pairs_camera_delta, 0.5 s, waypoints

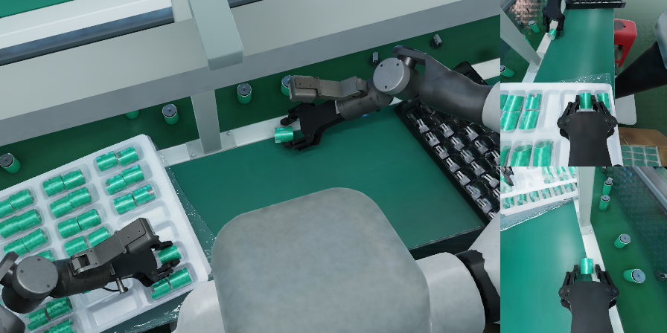R 77 -68 1161, -71 31 64, -10 -93 34, 44. L -144 157 1027, 69 -6 73, 42 85 -32, 28. Camera 1050, 0 -34 -94

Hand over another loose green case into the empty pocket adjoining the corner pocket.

R: position x=+0 y=+0 z=+0 grip=-27 | L: position x=+0 y=-1 z=+0 rotation rx=+0.4 ry=+0.3 rz=-0.1 grip=+12
